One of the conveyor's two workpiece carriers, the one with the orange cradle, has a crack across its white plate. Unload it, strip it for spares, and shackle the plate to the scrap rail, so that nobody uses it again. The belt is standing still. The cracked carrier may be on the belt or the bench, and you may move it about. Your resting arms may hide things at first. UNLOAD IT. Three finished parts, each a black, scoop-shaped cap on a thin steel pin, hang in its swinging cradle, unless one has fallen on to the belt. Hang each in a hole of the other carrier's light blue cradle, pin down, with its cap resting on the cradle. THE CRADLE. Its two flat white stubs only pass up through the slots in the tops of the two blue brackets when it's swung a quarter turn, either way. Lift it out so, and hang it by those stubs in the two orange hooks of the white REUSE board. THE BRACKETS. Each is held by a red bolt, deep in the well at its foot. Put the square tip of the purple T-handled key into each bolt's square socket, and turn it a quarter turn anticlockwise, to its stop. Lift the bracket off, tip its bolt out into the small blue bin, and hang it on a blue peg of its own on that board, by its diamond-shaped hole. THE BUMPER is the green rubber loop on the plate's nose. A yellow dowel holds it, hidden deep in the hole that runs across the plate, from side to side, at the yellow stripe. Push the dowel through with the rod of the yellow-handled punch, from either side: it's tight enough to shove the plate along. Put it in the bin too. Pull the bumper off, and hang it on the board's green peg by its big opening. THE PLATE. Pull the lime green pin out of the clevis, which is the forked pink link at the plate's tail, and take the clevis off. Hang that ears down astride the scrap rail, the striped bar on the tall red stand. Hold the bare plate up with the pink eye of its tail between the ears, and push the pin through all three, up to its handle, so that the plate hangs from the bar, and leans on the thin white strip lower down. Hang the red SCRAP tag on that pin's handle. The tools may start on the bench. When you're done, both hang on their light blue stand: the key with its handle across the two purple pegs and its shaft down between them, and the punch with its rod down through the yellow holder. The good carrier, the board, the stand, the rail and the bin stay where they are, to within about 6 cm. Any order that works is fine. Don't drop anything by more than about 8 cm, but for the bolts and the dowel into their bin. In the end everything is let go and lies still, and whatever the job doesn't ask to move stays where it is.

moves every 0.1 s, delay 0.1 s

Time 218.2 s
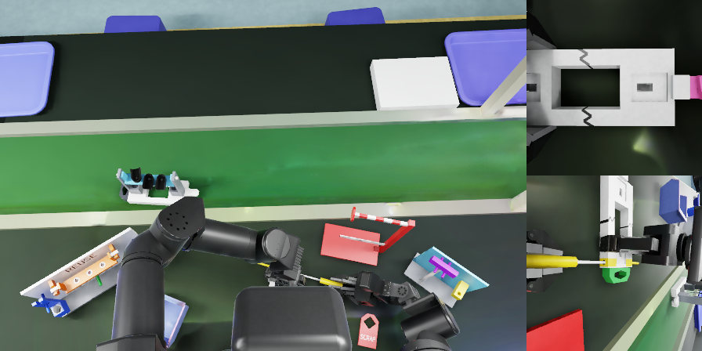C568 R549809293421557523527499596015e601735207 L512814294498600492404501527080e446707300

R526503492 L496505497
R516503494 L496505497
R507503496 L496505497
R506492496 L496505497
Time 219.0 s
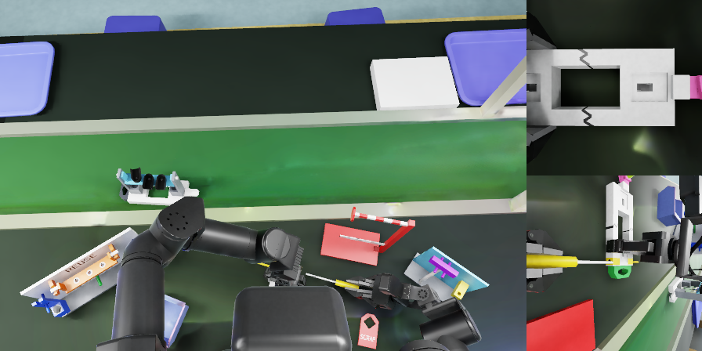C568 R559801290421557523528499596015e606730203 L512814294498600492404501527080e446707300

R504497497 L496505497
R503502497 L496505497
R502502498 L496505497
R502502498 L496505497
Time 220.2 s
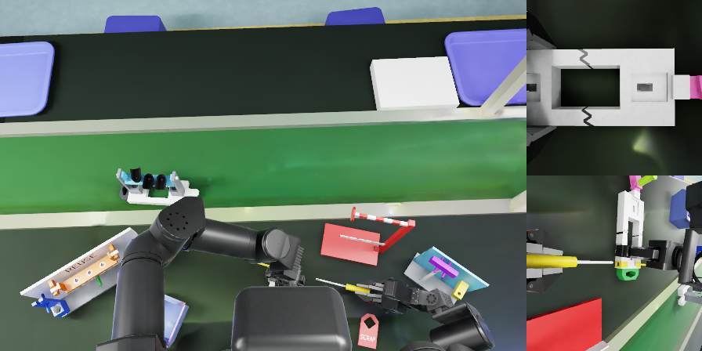C568 R566797286430567524526493596015e608724196 L512814294498600492404501527080e446707300

R550473475505500473490e498464459 L496505497
R556466473505498470490e497458460 L496505497
R557458475504497467490e497454463 L496505497
R553453477503496467490e497451468 L496505497
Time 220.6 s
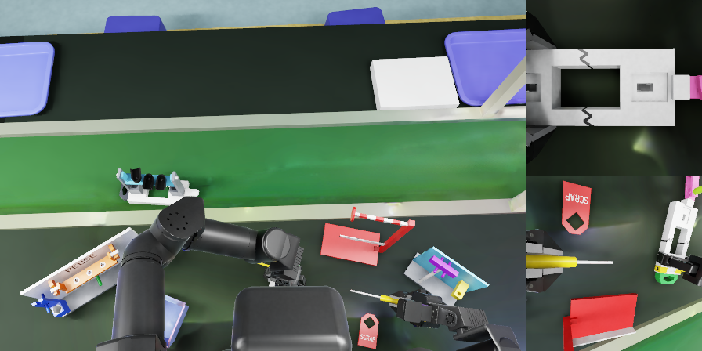C568 R588785277462588529516476596015e607710181 L512814294498600492404501527080e446707300

R543450482503494470490e497452474 L496505497
R534455487503494473490e497457481 L496505497
R523463491502495479490e498466487 L496505497
R511477495501497488490e498479493 L496505497
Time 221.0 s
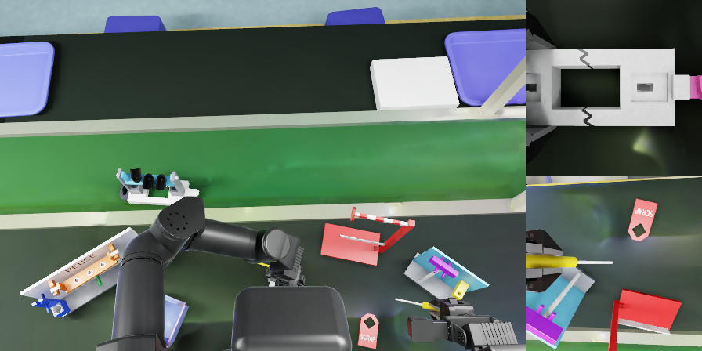C568 R607765271502594533494467594015e607692171 L512814294498600492404501527080e446707300

R504491498500499496490e499492497 L496505497
R501498499 L496505497
L496505497
L496505497
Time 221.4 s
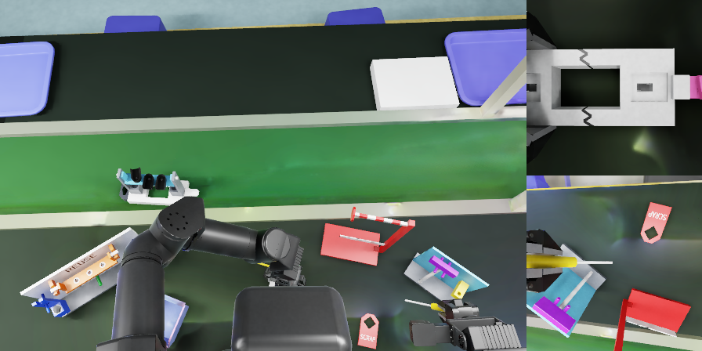C568 R608762271505594533492468594015e607688170 L512814294498600492404501527080e446707300

L496505497
L496505497
L496505497
L496505497
L496505497
R504499501501498498490e501497500 L496505497
R516495503503494491490e505489501 L496505497
R530491507504488483490e510478503 L496505497
R537487510504481477490e515469506 L496505497
R537483512504475474490e517462509 L496505497
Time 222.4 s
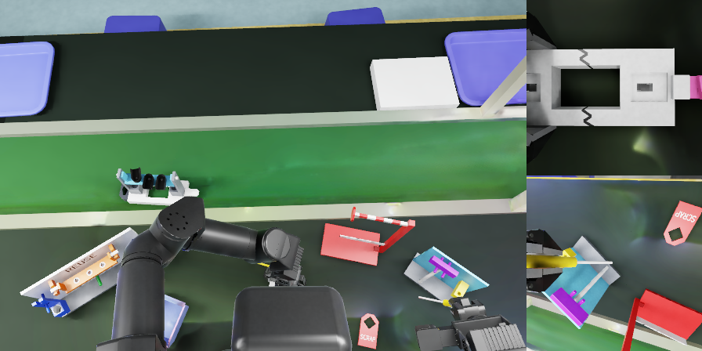C568 R618758275519589542469465588015e610680171 L512814294498600492404501527080e446707300

R531483513502469474490e518459513 L496505497
R523486512499466476490e518459517 L496505497
R514491510496465480490e518462520 L496505497
R507497507494467483490e516466521 L496505497
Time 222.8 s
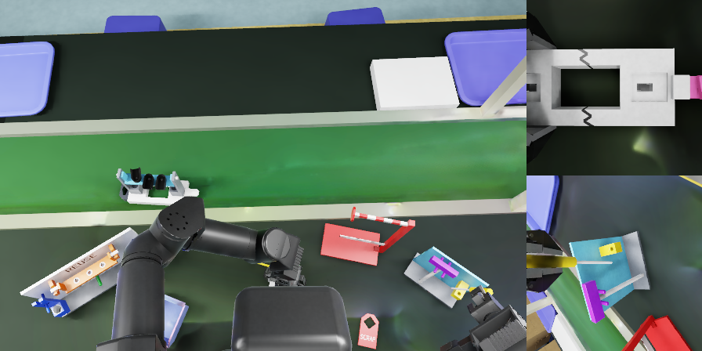C568 R627752280525580554426480565015e616667176 L512814294498600492404501527080e446707300

R504500504493472487490e514473520 L496505497
R501503500493478491490e510480517 L496505497
R501502500495487495490e506488511 L496505497
R500502499498495498490e503495505 L496505497
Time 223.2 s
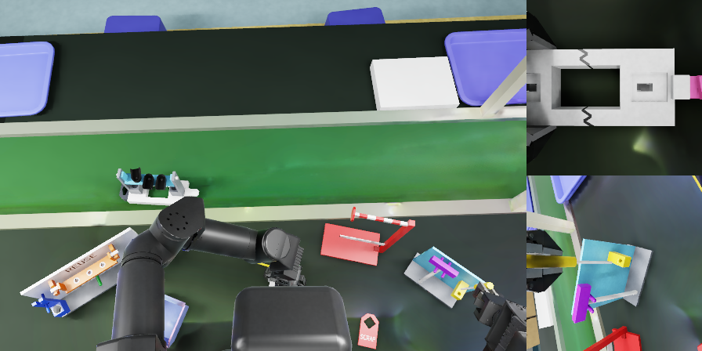C568 R629752281519581555405500533015e620657183 L512814294498600492404501527080e446707300

L496505497
L496505497
L496505497
L496505497
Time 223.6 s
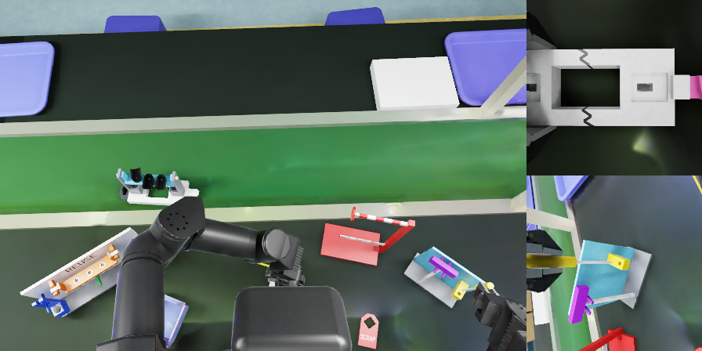C568 R629752281519581555405500531015e621656184 L512814294498600492404501527080e446707300

L496505497
L496505497
L496505497
L496505497
R500502499 L496505497
R499504499 L496505497
R499505499 L496505497
R499504499 L496505497
R500503499 L496505497
